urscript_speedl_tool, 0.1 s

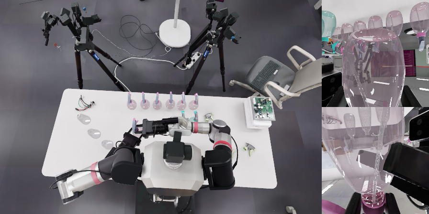R -154 1055 213, -98 21 -4, 2 -12 -99, 29. L -159 1113 204, 40 42 81, -90 0 45, 70. Camera 1386, 0 95 32, 100 0 0

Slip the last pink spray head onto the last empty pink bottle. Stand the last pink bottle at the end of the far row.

speedl(in_tool([0.011, 0.007, -0.007, 0.42, -0.39, -0.21]), a=5) # right
rq_move(255) # right
speedl(in_tool([0.000, 0.000, 0.000, 0.00, 0.00, 0.00]), a=5) # left
rq_move(168) # left
